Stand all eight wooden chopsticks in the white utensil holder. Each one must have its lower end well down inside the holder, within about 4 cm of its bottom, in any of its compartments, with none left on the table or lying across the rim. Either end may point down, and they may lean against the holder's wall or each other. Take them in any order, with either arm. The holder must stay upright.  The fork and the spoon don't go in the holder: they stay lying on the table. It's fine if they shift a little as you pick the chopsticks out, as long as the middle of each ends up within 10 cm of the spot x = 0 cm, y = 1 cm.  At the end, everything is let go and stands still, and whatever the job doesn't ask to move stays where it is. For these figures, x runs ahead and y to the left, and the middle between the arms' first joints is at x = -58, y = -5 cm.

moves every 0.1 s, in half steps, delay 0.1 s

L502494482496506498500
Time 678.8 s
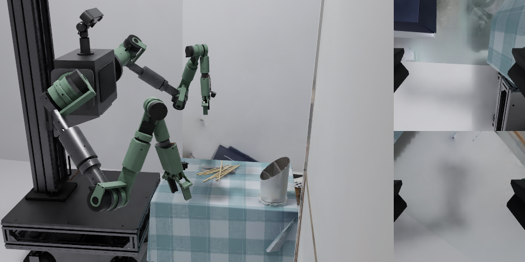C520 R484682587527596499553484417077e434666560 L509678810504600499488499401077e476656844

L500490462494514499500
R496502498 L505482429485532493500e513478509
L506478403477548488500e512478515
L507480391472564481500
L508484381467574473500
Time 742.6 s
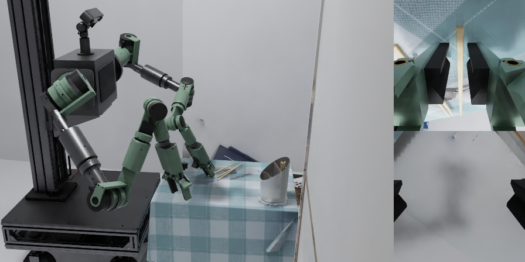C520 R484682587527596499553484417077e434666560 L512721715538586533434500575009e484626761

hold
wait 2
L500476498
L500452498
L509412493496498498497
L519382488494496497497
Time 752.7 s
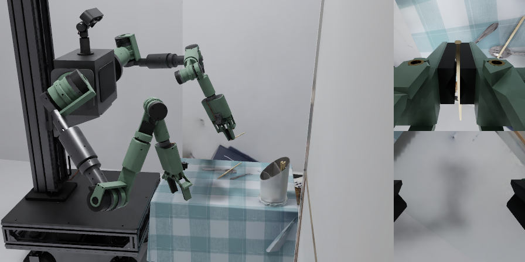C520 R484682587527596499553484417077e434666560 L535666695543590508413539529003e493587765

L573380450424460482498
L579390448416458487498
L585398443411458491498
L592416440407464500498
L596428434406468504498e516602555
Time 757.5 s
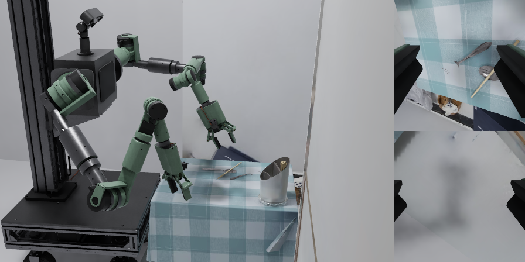C520 R484682587527596499553484417077e434666560 L529678698545589498412544518060e498602776

L444566522570544533500
L465560512547530525500
L480550504528516515500
L492542501513508507500
L496538500
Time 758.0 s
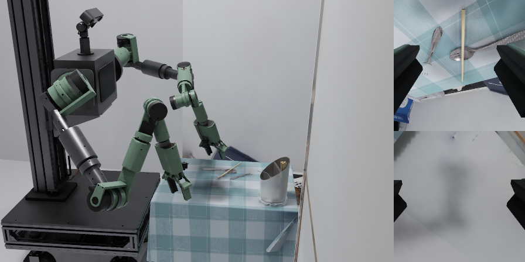C520 R484682587527596499553484417077e434666560 L518694703529589535421502562060e482606749

L498530500
L500524500
L500512500
hold
hold
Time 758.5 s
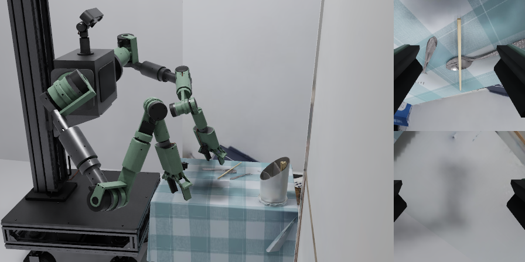C520 R484682587527596499553484417077e434666560 L517700704528589535422500562060e480610748

hold
L514518515496498502466
L525534532493498507466
L530562539491498509475
L528584537491496509495
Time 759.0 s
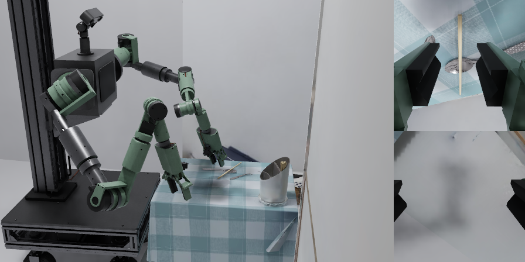C520 R484682587527596499553484417077e434666560 L521705708526591533421501561025e483612753

L514576523494498505506
L505558512
L502540504
L500528500
L498514500500500500476
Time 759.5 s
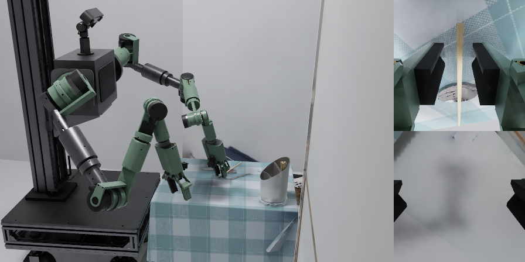C520 R484682587527596499553484417077e434666560 L524720711523593529420501560024e485620758

L498504500500500500476
L502500500500500500486
hold
hold
hold
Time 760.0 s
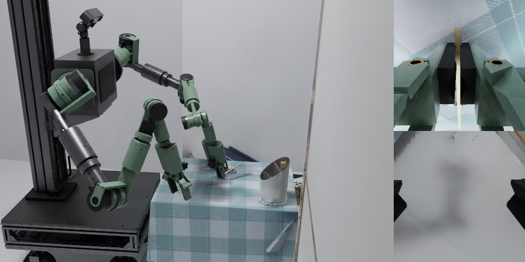C520 R484682587527596499553484417077e434666560 L524721711523593529421501561003e484621757

hold
L500474498
L502446498
L511404491498498496498
L519374486493494495498
L530362479485488490498
L536362474476482484498
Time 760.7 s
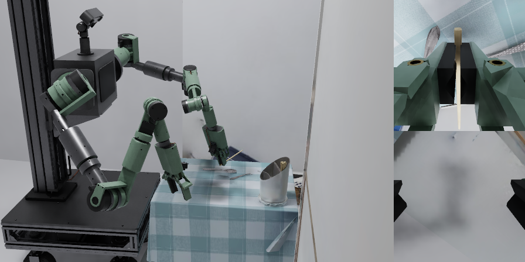C520 R484682587527596499553484417077e434666560 L526701709524593527419505558003e489609761

L543364465466476479498
L548368461459472476498
L554372458449466475498
L560374454443462476498
L567380449433460479498e526496572
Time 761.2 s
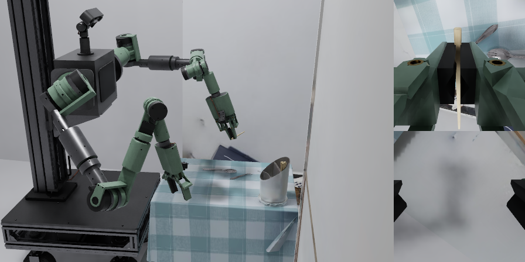C520 R484682587527596499553484417077e434666560 L536670700537593504411534530003e497594774

L570386440426458480498e524520572
L576400438418458484498
L580406433412460489498
L589422430407464496498
L592434422405470500498
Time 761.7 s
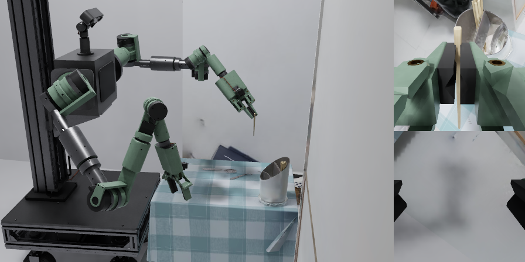C520 R484682587527596499553484417077e434666560 L557637681560568457421542455003e502601791

L594462422420480504498
L596482420436486505498e474592462
L572504434466494503498e476550446
L545518449492500501498
L523508473
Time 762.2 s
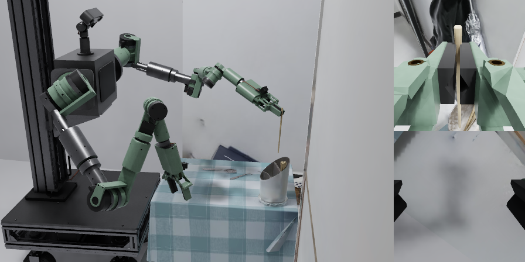C520 R484682587527596499553484417077e434666560 L580631663566539436429506430003e498620788

L503498492
hold
hold
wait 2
L500526500
L500556502
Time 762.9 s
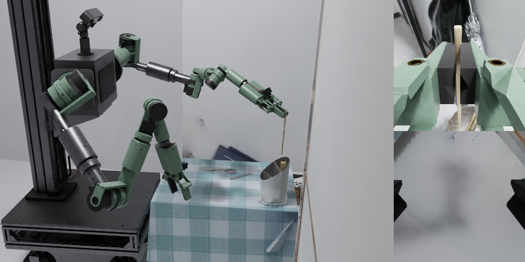C520 R484682587527596499553484417077e434666560 L582631661566538436429506430003e497621785

L498596502
L498620500
L498632500
L498630500
L498608500
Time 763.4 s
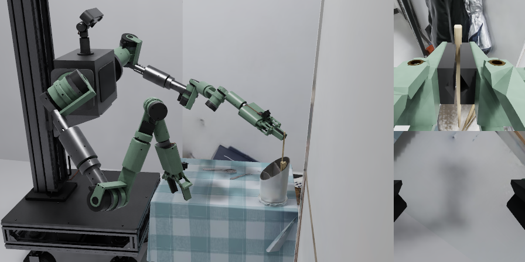C520 R484682587527596499553484417077e434666560 L582654661567538436429506430003e493633785

L498586500
L498560498
L498538498
L498520500500500500514
L500506500500500500512
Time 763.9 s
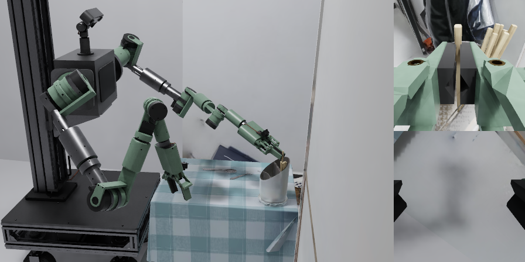C520 R484682587527596499553484417077e434666560 L582675661566538436429507430004e487644783

L500502500500500500510
hold
hold
hold
L484494518
L466488538
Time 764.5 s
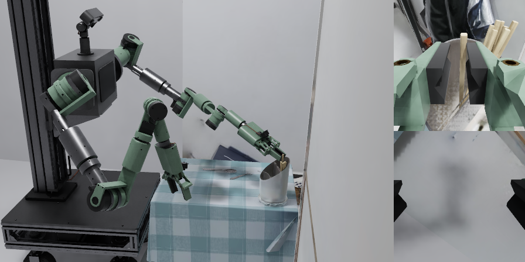C520 R484682587527596499553484417077e434666560 L581676661566538436428507431013e486645785

L439486567500498504532
L421488593503494508532
L414494605506490516523
L413500608508488521506
L411508610511484525500
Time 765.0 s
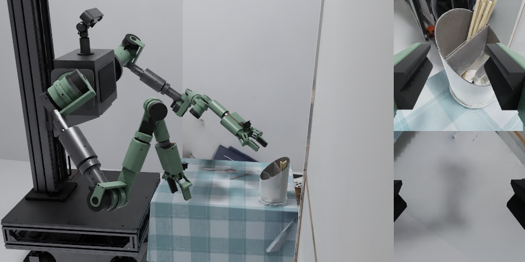C520 R484682587527596499553484417077e434666560 L562672681566545440431503427045e486651804

L411512610511480529500
L412518606511476531500
L414524605513474531500
L414538603517472530500
L416546603517468532500e482524480
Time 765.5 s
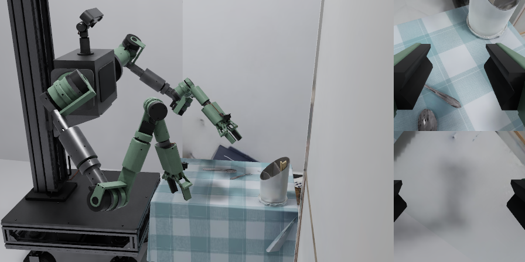C520 R484682587527596499553484417077e434666560 L541676707562566457447495416045e485653813

L425564588519466530500e473532469
L434578577519466528500
L459572547514476519500
L482560522509486511500
L493546507505494506500
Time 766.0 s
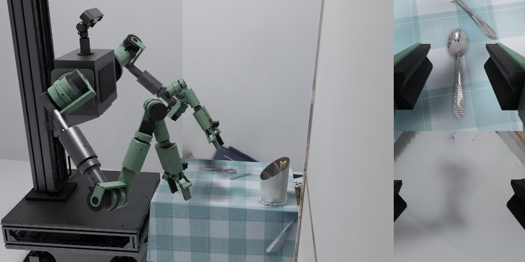C520 R484682587527596499553484417077e434666560 L524694729550585487475499403045e479660807

L498538502
L500530500
L500524500
L500514500
L500504500
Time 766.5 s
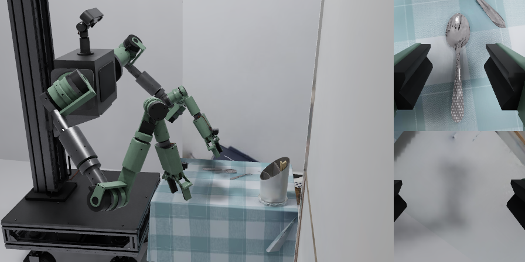C520 R484682587527596499553484417077e434666560 L523702729549586488477500403045e476663808

hold
hold
L504522500500500500485
L508542499500500500485
L508562501500500500489
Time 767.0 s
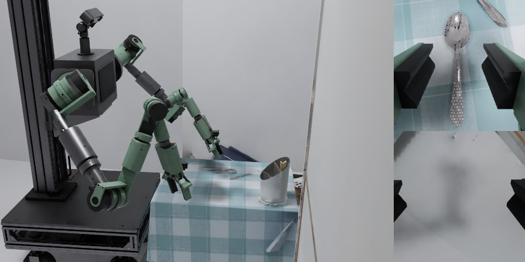C520 R484682587527596499553484417077e434666560 L524705729549586488477500403034e475664809

L506570499
L502560502
L500544500
L500530500
L498522500
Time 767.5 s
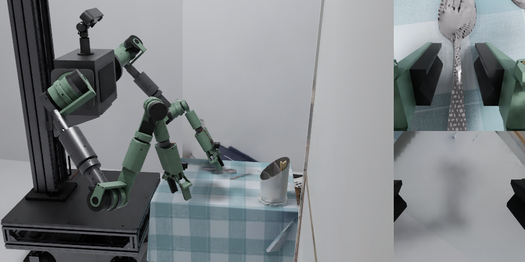C520 R484682587527596499553484417077e434666560 L525719729549586488477500403028e471668812

L500510500500500500473
L500504502500500500473
L500500500500500500483
L500500500500500500490
L500502500500500500490
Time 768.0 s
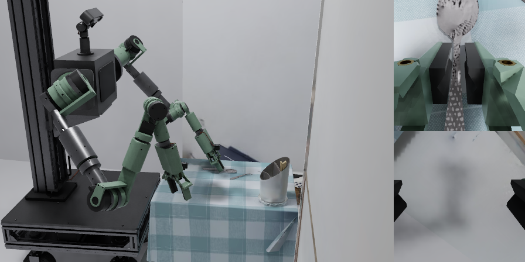C520 R484682587527596499553484417077e434666560 L525721729550586488477500403011e470668812

L500500500500500500490
L500486498
L502472498
L518480484500492500490
L535492468500486500490
L523508473500492500490
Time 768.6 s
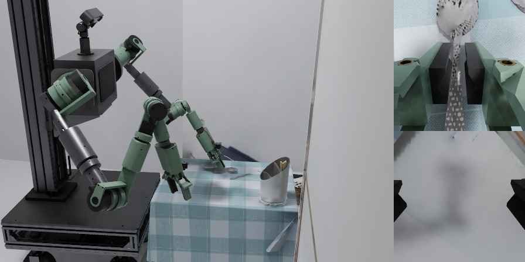C520 R484682587527596499553484417077e434666560 L527719728549587491481501402011e472667809

L511520487
L504516498500498500514
L500506500500498500513
L500500500500500500512
hold
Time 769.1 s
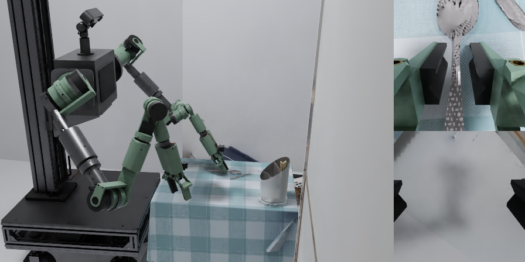C520 R484682587527596499553484417077e434666560 L530721725550586492484500401020e472666805

hold
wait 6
L502476502
L503450506
L511418533500500498539
L518398560500500500539
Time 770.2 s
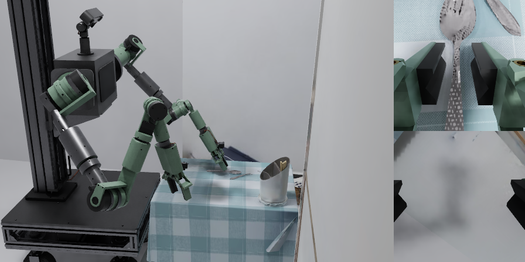C520 R484682587527596499553484417077e434666560 L530714726549587492484500401027e474664806

L530408591500500500528
L535426607500500500509
L537446621
L537456621
L528474596
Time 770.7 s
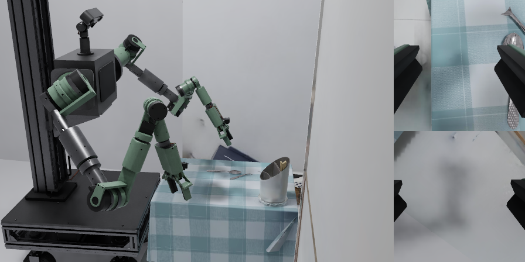C520 R484682587527596499553484417077e434666560 L538694751550586491483500401060e480657823

L519486568
L510494535
L503498510
hold
hold
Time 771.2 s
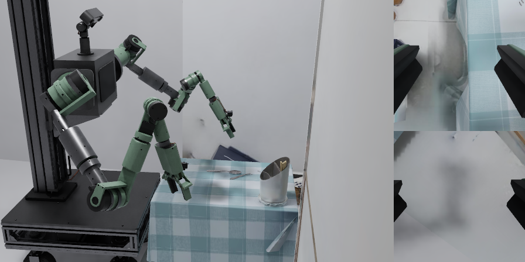C520 R484682587527596499553484417077e434666560 L541691764550587493484501401060e479655835

hold
hold
hold
hold
hold
